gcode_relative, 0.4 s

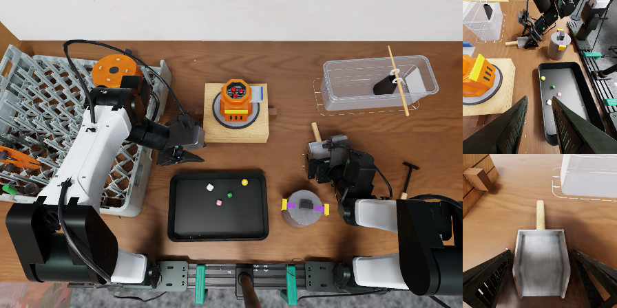R 334 -234 14, 77 14 -62, 17 -98 0, 89. L 280 113 183, -9 -76 -64, -100 8 4, 34. Camera 64 35 789, 33 1 -94, 1 -100 0

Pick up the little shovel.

T1 G91 G1 X0.0 Y0.0 Z0.0 A0.0 B0.0 C0.0 S89.9
T2 G91 G1 X-4.9 Y-10.0 Z0.0 A0.3 B-2.1 C-4.1 S34.2
